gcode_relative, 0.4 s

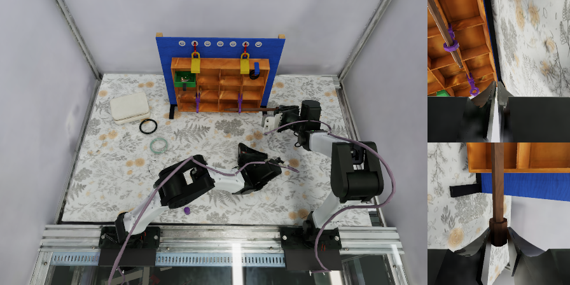R 465 -238 118, 74 50 -45, 52 0 86, 20. L 332 -88 66, 94 -6 -34, -33 11 -94, 4. Camera -176 25 981, 50 0 -87, 0 -100 0

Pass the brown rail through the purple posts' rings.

T1 G91 G1 X-0.1 Y10.5 Z0.5 A0.0 B0.0 C0.0 S8.8
T2 G91 G1 X0.0 Y0.0 Z0.0 A0.0 B0.0 C0.0 S3.4
